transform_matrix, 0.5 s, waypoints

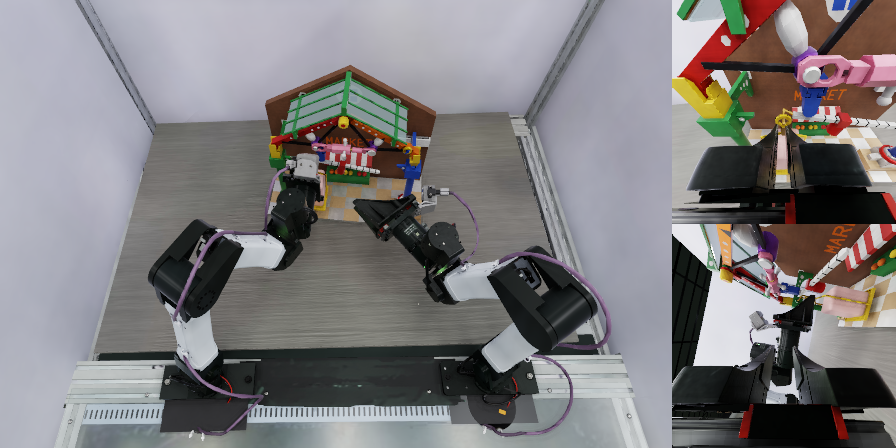R 318 -36 213, 76 63 15, 19 0 -98, 29. L 455 80 170, 99 -12 5, -11 -99 -2, 8. Camera -162 7 966, 50 1 -87, -1 -100 -2
right matrix: 0.621 0.194 0.760 0.318 -0.774 -0.004 0.633 -0.036 0.126 -0.981 0.147 0.213; gripper: 0.029
left matrix: -0.049 -0.115 0.992 0.455 -0.017 -0.993 -0.115 0.080 0.999 -0.022 0.047 0.170; gripper: 0.008

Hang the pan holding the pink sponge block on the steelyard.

right matrix: 0.621 0.193 0.760 0.318 -0.774 -0.002 0.633 -0.037 0.124 -0.981 0.148 0.213
left matrix: -0.032 -0.124 0.992 0.453 -0.005 -0.992 -0.124 0.076 0.999 -0.009 0.031 0.162; gripper: 0.000
